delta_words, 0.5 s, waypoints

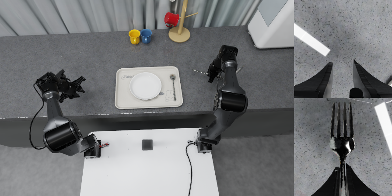R 341 771 541, 1 98 18, -40 17 -90, 5. L -370 758 424, 16 95 26, 72 -29 63, 29. Camera 840, -2 89 46, 100 2 0

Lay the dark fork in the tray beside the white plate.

R left 77 down 3 near 9 ccw 36 tipright 3 close 5 L right 0 tipaway 0 open 1
